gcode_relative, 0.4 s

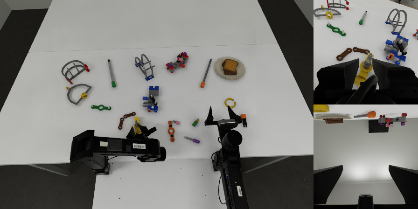R 239 -300 111, 100 2 7, -3 100 3, 88. L 164 120 97, 86 29 -41, 40 -90 19, 28. Camera -170 9 908, 49 0 -87, -3 -100 -2

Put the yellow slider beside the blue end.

T2 G91 G1 X-1.4 Y-7.3 Z-9.1 A5.7 B0.0 C-1.5 S26.9
